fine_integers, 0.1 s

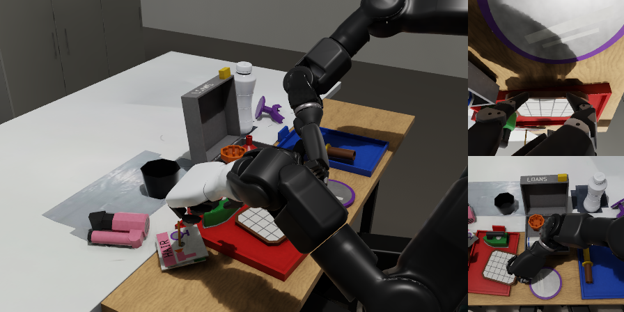R 375 117 29, 17 55 -82, -96 27 -2, 45, tips 22 63 204, 17 127 203, 3 68 134, -20 76 137, -43 84 138. L 449 299 98, 18 -59 -79, 98 12 13, 32, tips 6 88 184, 10 140 181, 20 97 133, 42 104 129, 65 111 125. Camera 57 906 578, 45 -76 -48, -86 -51 1
37530,11710,2913,-15802,20609,4758,4495,2154,6321,20427,1740,12690,20283,335,6843,13438,-2024,7620,13673,-4303,8445,13796,44888,29879,9779,17193,18603,-4456,3153,609,8800,18436,959,14002,18140,1958,9673,13261,4184,10362,12884,6464,11087,12544

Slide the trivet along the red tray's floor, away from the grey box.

37457,12851,2431,-16144,20506,4792,5042,2150,6381,20425,1734,12632,20284,336,6844,13435,-2024,7620,13673,-4303,8445,13796,47339,26529,10306,18191,18745,-4732,3700,619,8879,18418,959,13993,18139,1958,9673,13261,4184,10362,12884,6463,11086,12541
